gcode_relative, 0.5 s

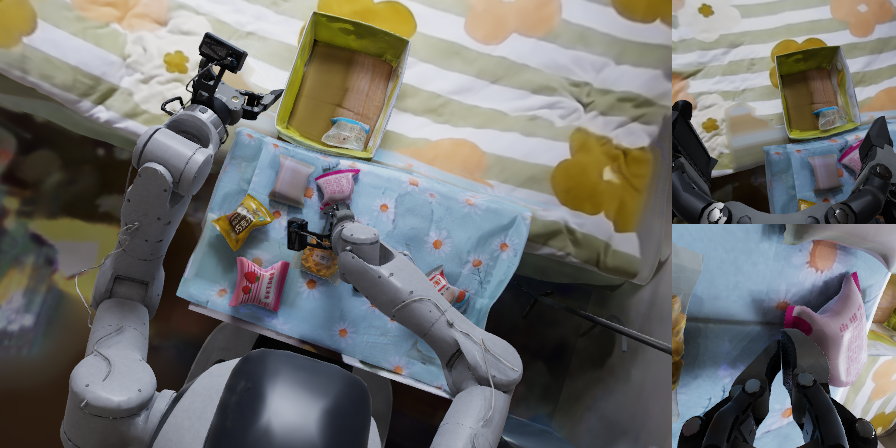R 409 48 22, 32 33 -89, 87 27 41, 0. L 560 256 379, 81 -11 -57, -14 -99 -1, 121. Camera 285 -3 1450, 7 3 -100, 32 -95 0

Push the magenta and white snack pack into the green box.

T1 G91 G1 X65.0 Y31.3 Z-1.0 A0.7 B-0.7 C-14.7 S0.0
